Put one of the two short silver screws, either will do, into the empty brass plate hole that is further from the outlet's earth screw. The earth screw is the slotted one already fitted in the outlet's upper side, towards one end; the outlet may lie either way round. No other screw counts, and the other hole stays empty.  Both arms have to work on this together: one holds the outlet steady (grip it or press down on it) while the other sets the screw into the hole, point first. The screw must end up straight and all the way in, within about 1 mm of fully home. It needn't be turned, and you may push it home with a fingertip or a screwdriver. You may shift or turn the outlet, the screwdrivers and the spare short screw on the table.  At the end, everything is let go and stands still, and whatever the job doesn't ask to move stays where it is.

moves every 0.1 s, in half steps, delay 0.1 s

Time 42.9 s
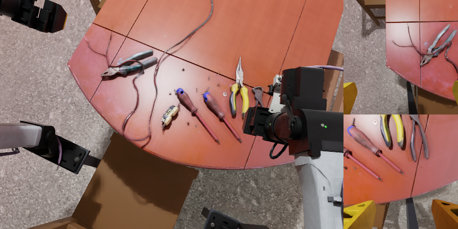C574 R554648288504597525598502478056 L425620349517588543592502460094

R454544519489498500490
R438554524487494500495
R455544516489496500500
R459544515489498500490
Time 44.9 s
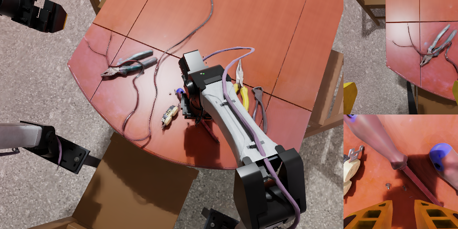C574 R518682304501600500600499496021 L425620349517588543592502460094

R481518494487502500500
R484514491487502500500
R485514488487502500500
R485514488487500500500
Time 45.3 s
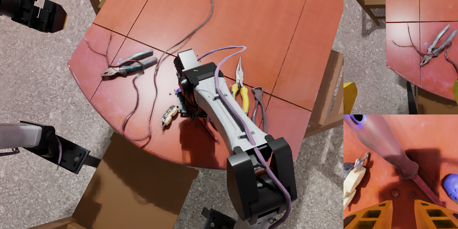C574 R516686306500600497600500496021 L425620349517588543592502460094

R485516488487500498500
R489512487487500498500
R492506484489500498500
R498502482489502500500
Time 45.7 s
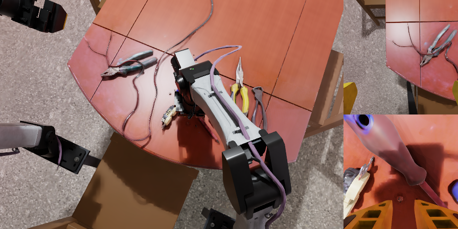C574 R514688307500600496600500496021 L425620349517588543592502460094

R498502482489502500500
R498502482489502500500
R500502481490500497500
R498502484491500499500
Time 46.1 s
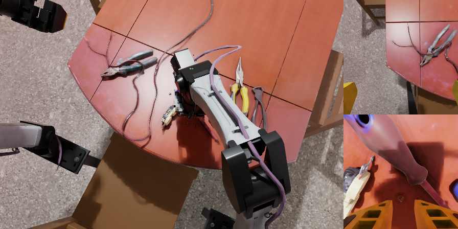C574 R514688306500600494600500496021 L425620349517588543592502460094

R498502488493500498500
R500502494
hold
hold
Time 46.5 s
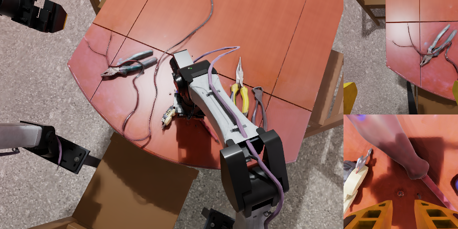C574 R514688304501600491600499496021 L425620349517588543592502460094

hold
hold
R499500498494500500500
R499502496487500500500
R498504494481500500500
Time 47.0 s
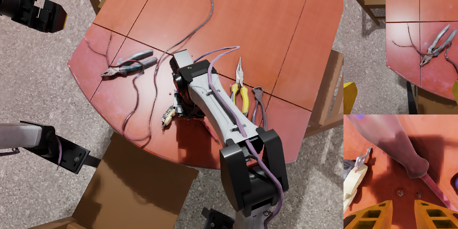C574 R514688304501599490600499496021 L425620349517588543592502460094

R500506487477500502500
R503510484479500501500
R505512483484500502500
R506510487490498501500
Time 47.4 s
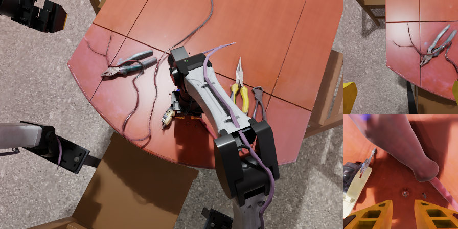C574 R512690304500598480600499495021 L425620349517588543592502460094

R506512492494498500500
R505514496
R505514496
R505520496
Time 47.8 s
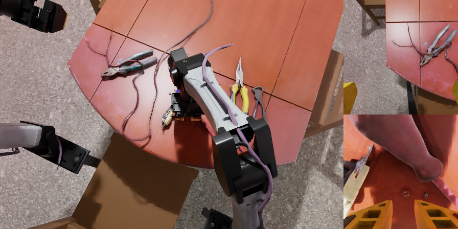C574 R512690303500598479600499495021 L425620349517588543592502460094

R506522498
R506522498
R507526495
R507528495
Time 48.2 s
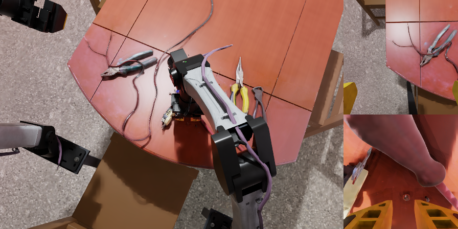C574 R512692303500598478600499495021 L425620349517588543592502460094

R508526497
R506526498
R506526498
R505524496
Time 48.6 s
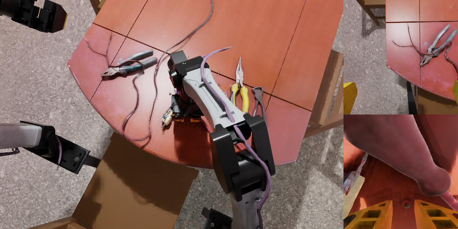C574 R512694303500598478600499495021 L425620349517588543592502460094

R507526495
R507528495
R508526497
R506528498
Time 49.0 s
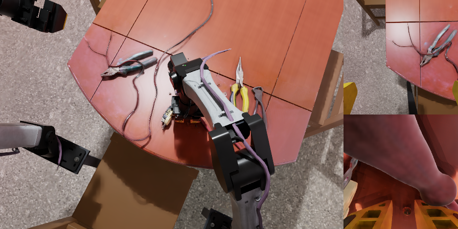C574 R512696303500598478600499495021 L425620349517588543592502460094

R500500500500500500500
hold
R500498500
R505498502
R506496500
R508492497
R509494495
R510496492499498498500
R510498492
R510498492
R511498494
R510498492
R508498493
R506498494
R506498494
R506498494
R504498494
R503498497
hold
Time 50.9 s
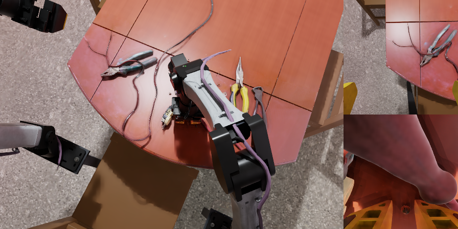C574 R512696302500597478600499496021 L425620349517588543592502460094

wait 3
R501496504
R503494508
R503494508
R503494508
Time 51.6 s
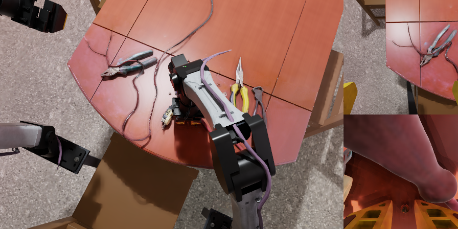C574 R513696302501597477600499496021 L425620349517588543592502460094

R501494510
R501494510
R501494510
R500496511
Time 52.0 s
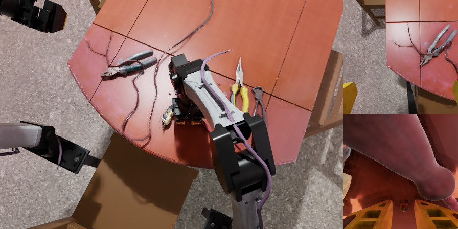C574 R513696302500597477600499496021 L425620349517588543592502460094

R500498506
hold
hold
R501504497
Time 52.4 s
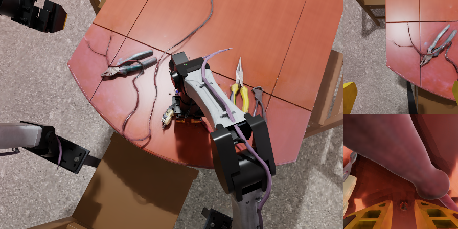C574 R513695303501598478600499496021 L425620349517588543592502460094

R499504498
hold
hold
R499504498
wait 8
R502506499498502501500
R501508497497502503500
R501506497
R500504500
hold
hold
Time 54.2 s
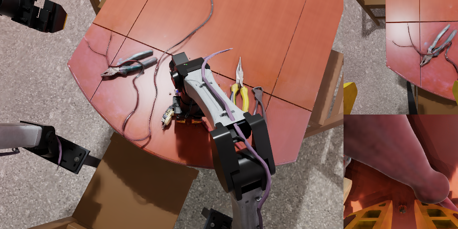C574 R513696303501597477600498496021 L425620349517588543592502460094

hold
hold
hold
hold
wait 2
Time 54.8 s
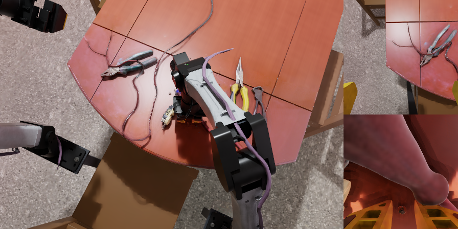C574 R513696303500597477600499495021 L425620349517588543592502460094

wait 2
R501500497500498500495
R501500497500498500495
R502500499500500500491
R500498500502500499492
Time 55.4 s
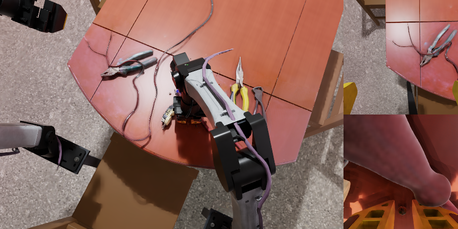C574 R513696302500597477600499496015 L425620349517588543592502460094

R500498500502500499493
R500498500502500499495
R502498499501500497495
R503498501501500497495
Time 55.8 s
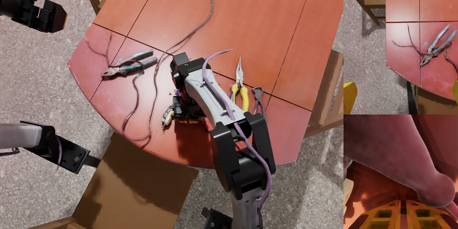C574 R513696302498597477600501495005 L425620350517588543592502460094

hold
hold
R502498499501500497505
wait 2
R504498501
R504498501
hold
R503456501514496497500 L529520475505502496495
R501414504527492497500 L559540451513504493495
R497402510539476503500 L581556429516504490490
R483400519548460510500 L582546433523500488490
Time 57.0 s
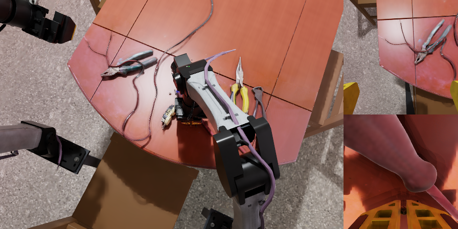C574 R515692301503598481600497497005 L432626343520588542589501455088

R479428518547444513500 L577540447528492484490
R476454521545436514500 L578544455527488482490
R475470526544432516500 L578548457526486482490
R470470530546428522500 L579544459527482480490
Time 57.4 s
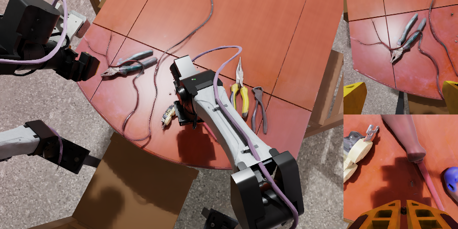C574 R515682301501600502598498520005 L446636328528583547585501447073

R466464535546426528500 L579542459527480480490
R463460539546424533500 L579542459528480477490
R459458540545424537500 L578540462527478475490
R460460537544424540500 L580544461527478475490
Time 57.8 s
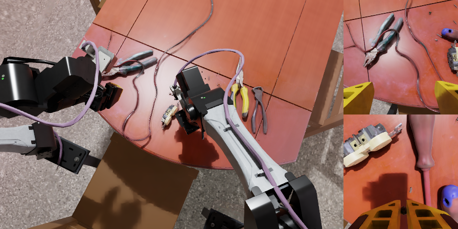C574 R514681301491598516586499551005 L460646316535577553583502444058

R457460534541424545500 L581546460527480474490
R452458532540422547500 L581548459527482474490
R449456531538422552500 L581548459524484472490
R448456527537422555500 L582550456523486470490
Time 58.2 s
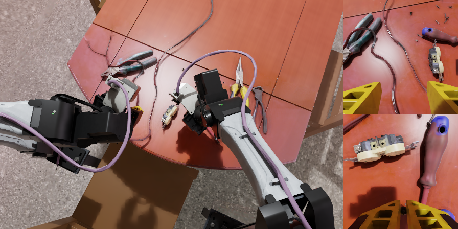C574 R513681303471593522566504575005 L474657305539569561583503444043

R446458521537424561500 L580556457523488470490
R447468517534426564500 L576562458522490471490
R443492514532442573500 L555580476517490477490
R441510513531456580500 L535592492513490478492
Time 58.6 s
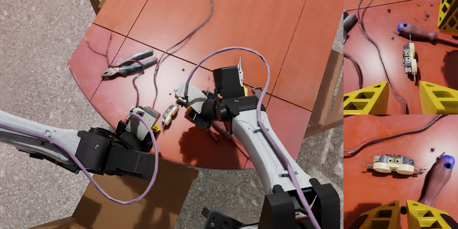C574 R511678305444581520540505591005 L486670295543561566583502444028

R448500510525472565500 L515562505510490481500
R457476517524480549500 L509522507509492484500
R466454525525484534500 L511488507507494485500
R475454524520488527500 L505484507507494489500
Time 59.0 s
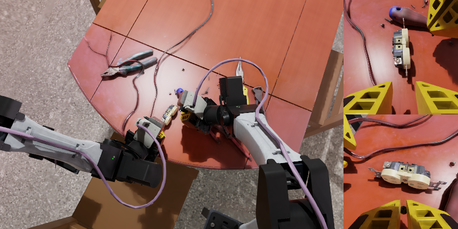C574 R506684304426565517529508595005 L488681294545558568584499446022

R480464516514490521500 L498490507507494495500
R483468512510492518500 L494492508508494497500
R486474509507492514500 L494494506508496499500
R490478508507494513500 L496496506506498500500
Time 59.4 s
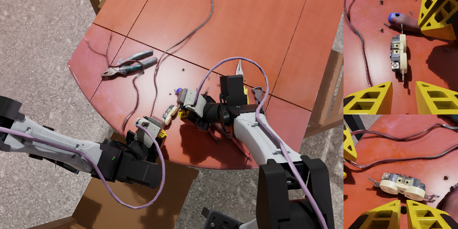C574 R505681306422560518526505596005 L489680294546555570585496447022

R492484507503496509500 L497500503
R496494501 L497502503
L496504501
L498504501
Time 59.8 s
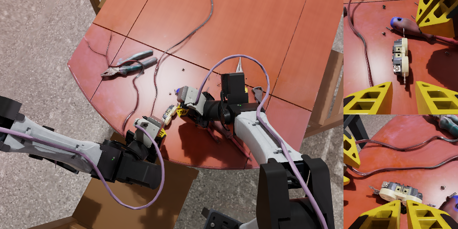C574 R504679307419555518524503597005 L489679294546553571585497448022

L498504501
L498504501
L498504501
L498504501
L498504501
L498504501
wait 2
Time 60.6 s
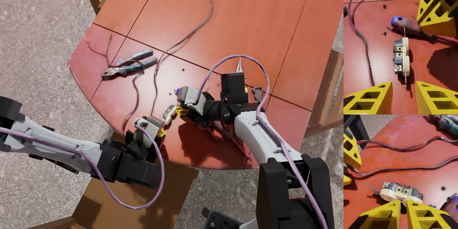C574 R503679307418555518524504597005 L489679294545553572585497448022

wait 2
R491502505504500499500 L509518507
R482500509506500498500 L515532514498502501500
R482500510506500500500 L517532513
R477498512508502499500 L519526512
R471498514511502500500 L524518506494502496500
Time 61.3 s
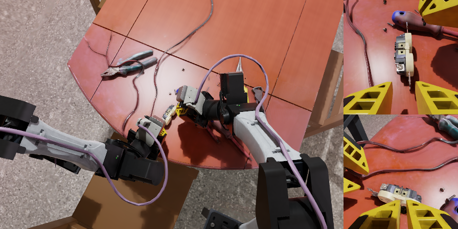C574 R503679308419555519524502597005 L489684296544553572585500448022

R474498511508502499500 L518514502495502498500
R476506509506502500500 L513516502
R480514505 L511514500
R480518505504502499500 L509514501495502498500
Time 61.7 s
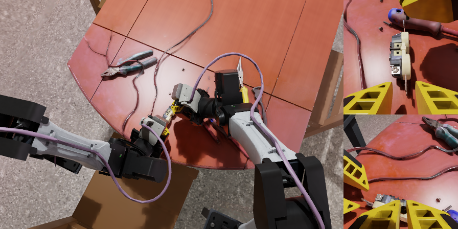C574 R499678310418553521524499597005 L491686297545553572585500447022

R485522499501500497500 L507510502
R488524496499500496500 L506506500
R492526494497502497500 L506502500
R493524492 L506504498
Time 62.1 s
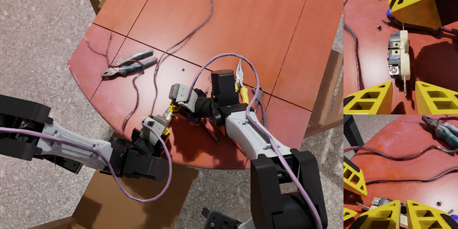C574 R498680311418554521524498597005 L492687298545553572585499447022

R493518492 L504504499496500499495
R494514494 L502504499496500499495
R494510494 L502502499497500499490
R494510494 L502500499497500499491
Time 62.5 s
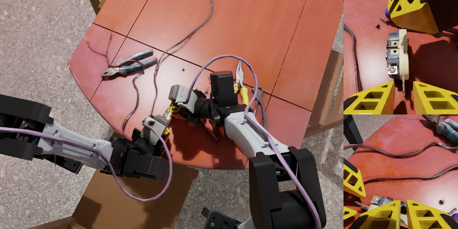C574 R498681310419554522525499597005 L492688297545554571585499447016

R494510494 L502500499499500498493
R494510494 L502498499499500498495
R495508493 L500498500500498500495
R497506497
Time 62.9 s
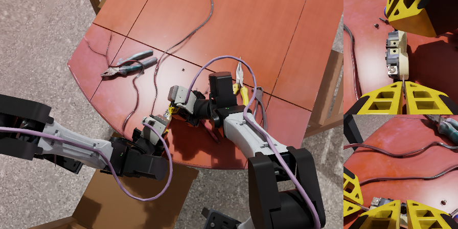C574 R497682310419554521525499597005 L492688297546554570585498447002

hold
hold
L500500500500500500505
hold
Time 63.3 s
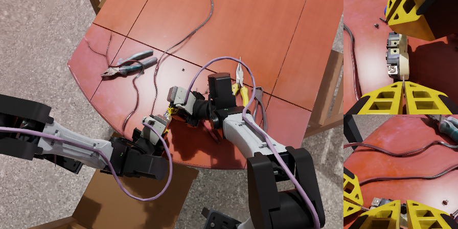C574 R497682310419555522525499597005 L492688297546554570585497447002

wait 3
R499500496497498499500
R496502495
R496502495
R499502496498498501500
R501504497
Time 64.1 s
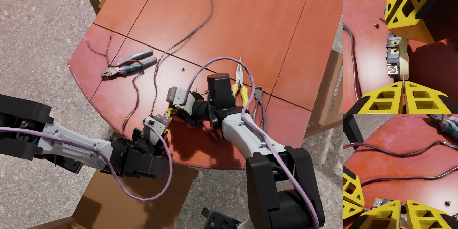C574 R496683309419555521525499597005 L492688297546554570585497447002

R501504497496498499500
R503506497
R503506497496498499500
R501504497
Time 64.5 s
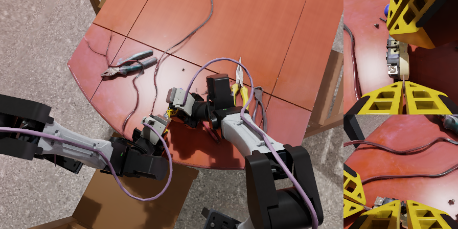C574 R496684309419556520525501597005 L492688297546554570585497447002

R501504497496498499500
R501508497
R501510497
R503512497
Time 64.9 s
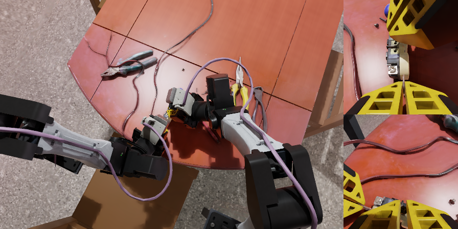C574 R496685309419556520525501597005 L492688297546554570585497447002

R502514495494500500500
R502516495491500499500
R502516493491500499500
R502516493491498499500
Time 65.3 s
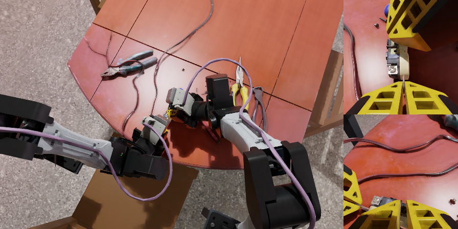C574 R496686309419556520524501597005 L492688297546554570585497447002

R504520492491500499500
R504520492489500498500
R503520490491498499500
R503516490491498499500
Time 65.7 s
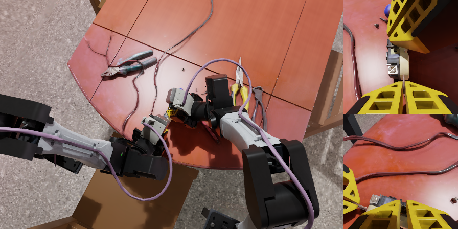C574 R496687309419556519524502597005 L492688297546554570585497447002

R503516490491498499500
R503516490491500499500
R503516490490500497500
R503516490490500497500
R503516490490500497500
R503516490491500499500
R501514491491500499500
R503516490491500499514
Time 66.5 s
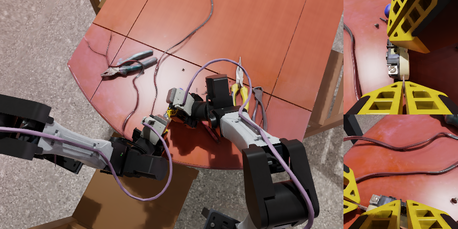C574 R496687309419556519524502597005 L492688297546554570585497447002

R503516490490500497509
R504516492490500497505
R507516495494502494500
R507516495494502494500
